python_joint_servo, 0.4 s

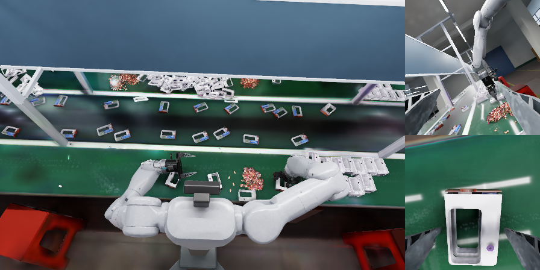R joints 26 -29 -85 -84 -52 -34 2, 308 -478 26, 0 0 -100, 17 99 0, 82. L joints 81 -56 -58 -74 -47 -55 -75, 327 36 190, 0 -96 30, -87 -15 -47, 82. Camera -147 10 1258, 52 -1 -85, 3 -100 3
right.servo_j([0.458, -0.505, -1.487, -1.461, -0.902, -0.589, 0.036])
right.gripper.move(0.082)
left.servo_j([1.407, -0.980, -1.021, -1.299, -0.816, -0.955, -1.315])
left.gripper.move(0.082)

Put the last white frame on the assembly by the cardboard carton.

right.servo_j([0.593, -0.480, -1.550, -1.513, -0.914, -0.639, 0.064])
right.gripper.move(0.083)
left.gripper.move(0.083)
